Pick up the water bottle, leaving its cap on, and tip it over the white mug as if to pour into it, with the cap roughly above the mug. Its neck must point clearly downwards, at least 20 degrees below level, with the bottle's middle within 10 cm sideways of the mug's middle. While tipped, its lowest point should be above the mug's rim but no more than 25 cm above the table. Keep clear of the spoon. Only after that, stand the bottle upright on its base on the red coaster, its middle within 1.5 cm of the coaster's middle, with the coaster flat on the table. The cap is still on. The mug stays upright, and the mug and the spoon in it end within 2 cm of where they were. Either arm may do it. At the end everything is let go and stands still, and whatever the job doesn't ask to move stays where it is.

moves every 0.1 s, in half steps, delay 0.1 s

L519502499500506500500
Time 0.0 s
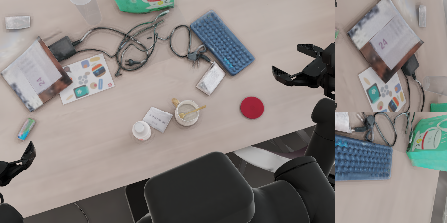C579 R591716342447557563576499565108e598709227 L383721274505560580600501494108e436701166

L538504498502510499500
L579508493503520498500
L608512489503528498500
L626514484503532498500
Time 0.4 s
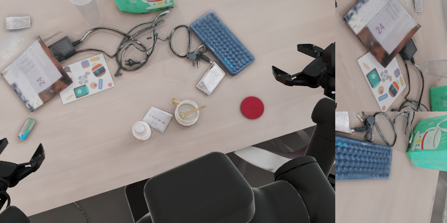C579 R591716342447557563576499565108e598709227 L394722274513559580599501483108e439701163

L634512481505534497500
L637510478504534495500
L634510478504534495500e530468449
L635512480505534497500e518462450
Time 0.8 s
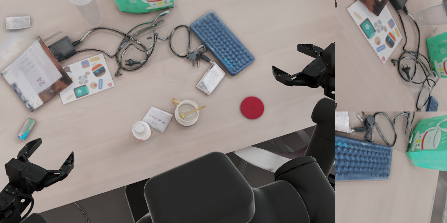C579 R591716342447557563576499565108e598709227 L424723270536554576590500457108e449697154

L635516480503534498500
L636518487502536496500
L633520493502534496500
L614524505504530495500e473490497
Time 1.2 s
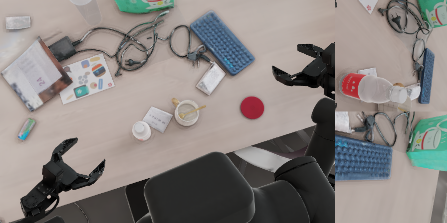C579 R591716342447557563576499565108e598709227 L451727267554552566577500437108e450693148

L596524515505526497500e463500510
L562524515502518499500
L539518516500512497500
L518510512502506499500
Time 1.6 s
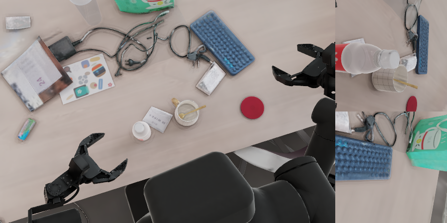C579 R591716342447557563576499565108e598709227 L465731270564550559568500427108e446692149

L506502505
hold
hold
hold
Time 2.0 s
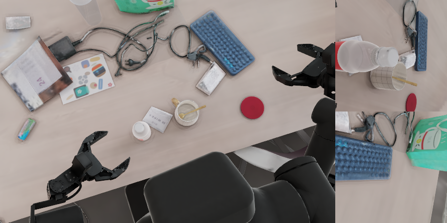C579 R591716342447557563576499565108e598709227 L466731271564549559567501426108e445694151

L506512505502500499500
L513522511504500495500
L529536523511500485500
L540544535518500477500
L545544539518500477500
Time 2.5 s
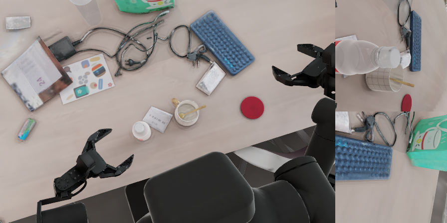C579 R591716342447557563576499565108e598709227 L471737275568538562567501426108e448697154

L545536539517500478500
L540524535510500486500e498522531
L534518530504500492500e487512524
L527510520503502498460
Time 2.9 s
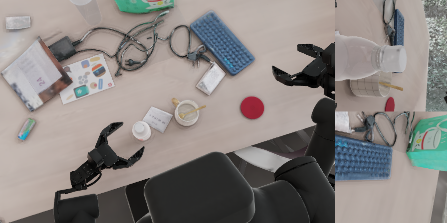C579 R591716342447557563576499565108e598709227 L478743283571526565567500426108e450702160

L520508515500500500460
L511502509500500500460
L505498504499500498460e491498501
L501498502499500498460e490498500
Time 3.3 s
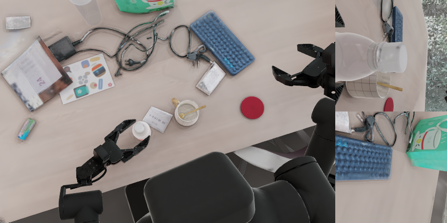C579 R591716342447557563576499565108e598709227 L481744284571526565567500426067e450703162

L502500499500500500460
L502500499500500500460
L502500499500500500460
R507500493499496498500 L503480500500500500460
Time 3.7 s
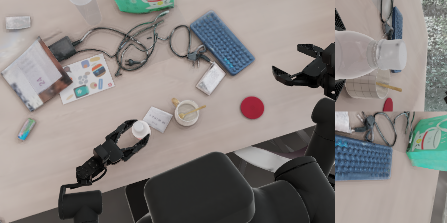C579 R591716342447557563576499565108e599709227 L481744285571526565567500426062e449703161

R512498486497492495500 L503460500
R532498472493484490500 L507418510508500504490
R541496461491474487500e582456483 L513390515513500511490
R558496451488470484500e597438477 L532380534525500521490e483496500
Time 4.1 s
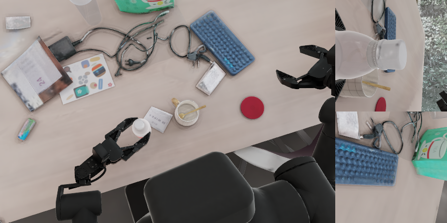C579 R594715338443561556569498572108e604706226 L482733286571526566567503426062e448702160

R569498441487466478500 L547384548535500529490e483508517
R572498439487464478500 L570408560539504531490
R570496440486464480500e578422486 L580430571540504533490
R563496447487470482500e573420485 L577456566535502529490
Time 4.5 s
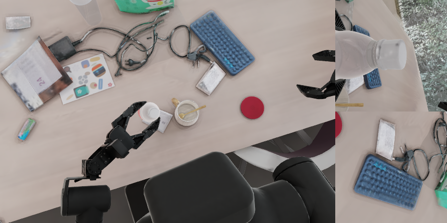C579 R607714324440573532544498590108e622692223 L494713299564524573562540432062e446705166

R558500451487474482500 L568470557532502524490
R539502465491482487500 L550486538522502517490
R525500480494488492500e531454492 L533492526515502511490
R513500491498494497500e524464493 L517494513509502506490
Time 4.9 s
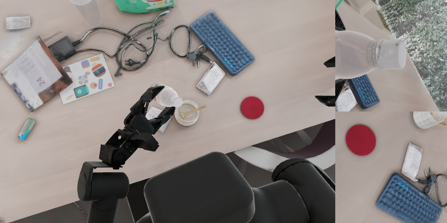C579 R615713317443580519530500595108e631682221 L504709308561521576555559440062e446709175

R510504493 L507496503
R502502499
hold
hold
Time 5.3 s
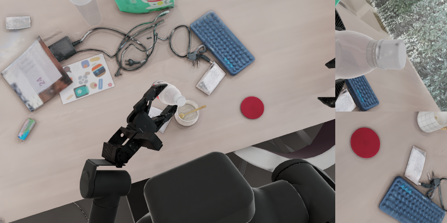C579 R616714316444581518530500595108e633679221 L504709308562520576554560441062e446709176

L503498505509500506490
L507500507517500513490
L513504511527500525490
L518504514537500535490
L519506513543502540490
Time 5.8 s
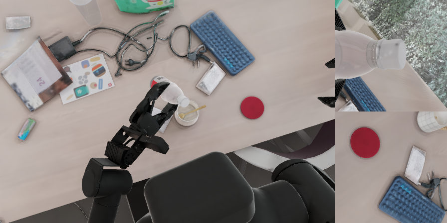C579 R616714316444581518530500595108e633679221 L506709311558515580542579455062e444709178

L519504513547502542490
L517508513547502542490
L517506510546502541490
L513508511546500543490
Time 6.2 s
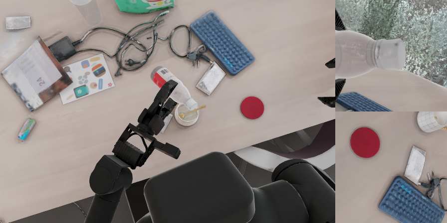C579 R616714316444581518530500595108e633679221 L509709314555503583513598488062e440709181

L511508509546500543490
L509508506546502541490
L508508504546502541490
L503508505540500535490
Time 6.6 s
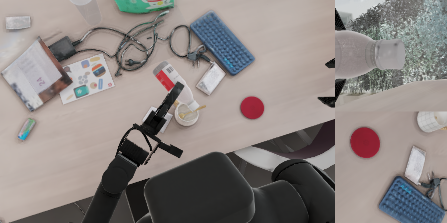C579 R616714316444581518530500595108e633679221 L511711315557491582481595523062e438709184

L502506503534500530490
L500504503523500523490
L500502503515500514490
L498500501509498506490
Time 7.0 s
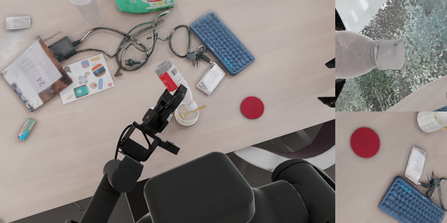C579 R616714316444581518530500595108e633679221 L512712315559486580467586539062e437709186

hold
hold
hold
L498496501
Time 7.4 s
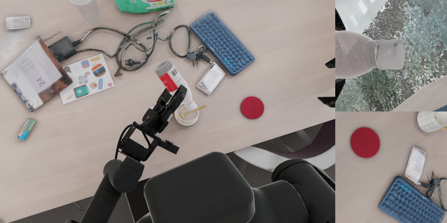C579 R616714316444581518530500595108e633679221 L511712315558485580465584541062e437709186

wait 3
L501496502491502494490
L503494500483502487490
L513490501472502481490
L525490497461502474490
L548484495458504469490
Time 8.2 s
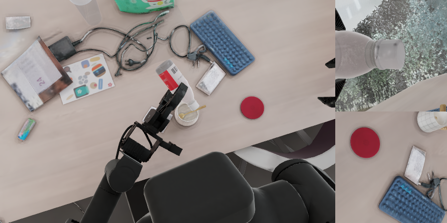C579 R616714316444581518530500595108e633679221 L514710315558494581479595522062e440710186

L563490495454504467490
L577492491453504465490
L588494489454506467490
L596498490456504465490
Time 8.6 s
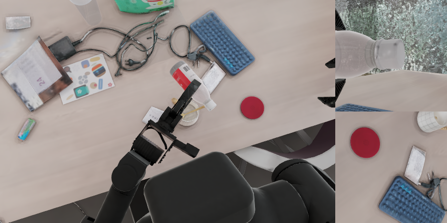C579 R616714316444581518530500595108e633679221 L527710314560506580500600492062e449713187

L599500491457504467490
L606508486455504468490e557506525
L605510489457504467490e548504532
L608514486458506469490
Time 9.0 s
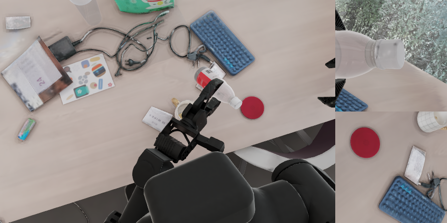C579 R616714316444581518530500595108e633679221 L546711313564517575524588460062e464715190

L607514488456506470490
L602522488455506468490e512502565
L600524488457506467490e477504598
L589532490457506471490
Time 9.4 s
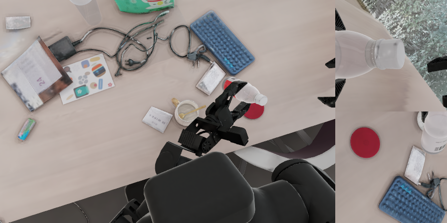C579 R616714316444581518530500595108e633679221 L570716310572524566545557431062e471714202

L582540491457508471490
L568548496457506471490
L553558499457504471490e469480591
L531564502464504477490
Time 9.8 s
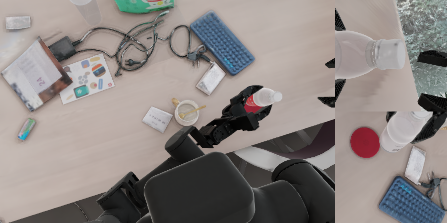C579 R616714316444581518530500595108e633679221 L586725308580526554551517416062e467713219

L513570505470504482490
L505560504482502488490
L499546506
L500534500
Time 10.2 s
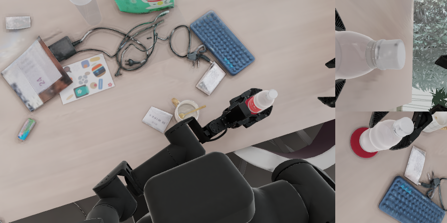C579 R616714316444581518530500595108e633679221 L587737308583526549550501414062e464711226

L500526500
L500516500
L500512500
L502506499
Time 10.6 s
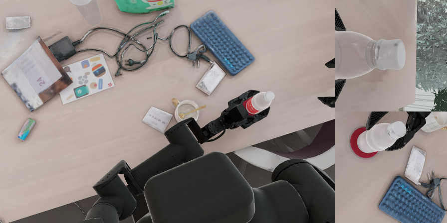C579 R616714316444581518530500595108e633679221 L587742308583526549550501414062e464711227

hold
hold
hold
L500498500499500498540
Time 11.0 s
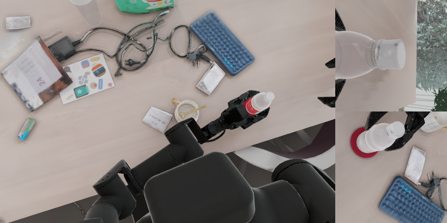C579 R616714316444581518530500595108e633679221 L587742308583526549550502414062e464710227

L500498500499500498540
L500498500500500500540
L500500500500500500527
L500500500500500500512
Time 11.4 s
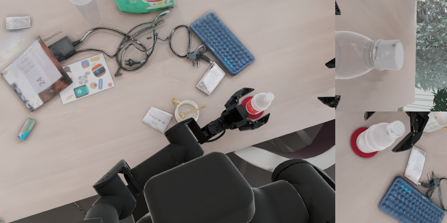C579 R616714316444581518530500595108e633679221 L587742308584525549550501413104e464710227

L498502501500500500505
hold
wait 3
L485496493
L471490484
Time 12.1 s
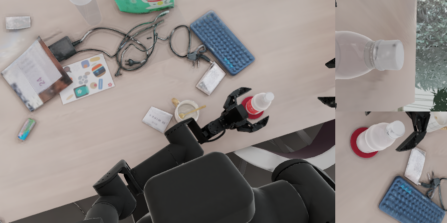C579 R616714316444581518530500595108e633679221 L587741308584525549550501413109e461711226

L446476470
L428460458
L429450460
L440446464
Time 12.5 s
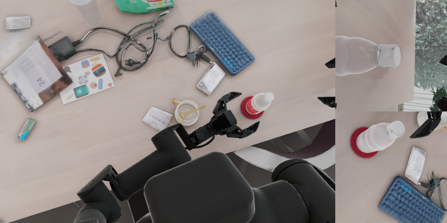C579 R616714316444581518530500595108e633679221 L576736302584526549550501413109e452711222

L459456477e451492490
L473470487e467492499
L488486494
L497496495
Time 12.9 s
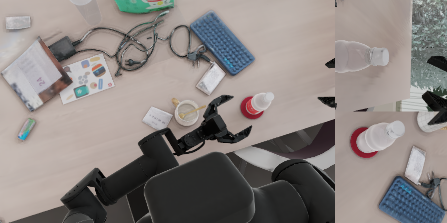C579 R616714316444581518530500595108e633679221 L568728298584525549550501413109e443710219

hold
hold
hold
hold
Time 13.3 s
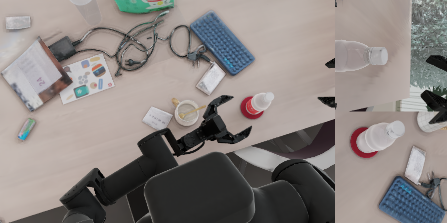C579 R616714316444581518530500595108e633679221 L568728297584525549550501413109e442710219

hold
hold
hold
hold
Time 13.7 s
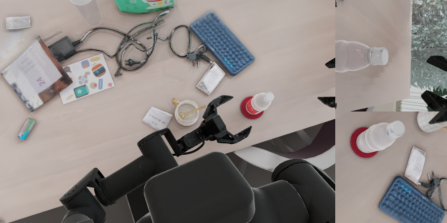C579 R616714316444581518530500595108e633679221 L568728297584525549550501414109e442710219

hold
hold
hold
hold
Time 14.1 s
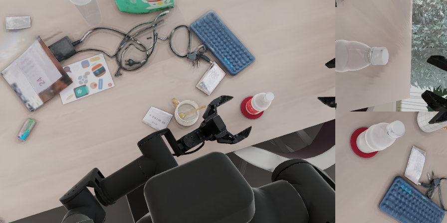C579 R616714316444581518530500595108e633679221 L568728297584525549550501413109e442710219

hold
hold
hold
hold
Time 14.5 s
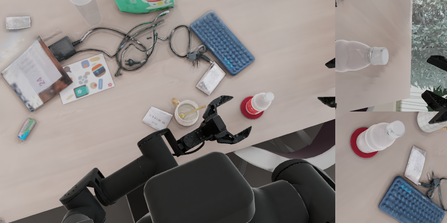C579 R616714316444581518530500595108e633679221 L568728297584525549550501413109e442710219

done
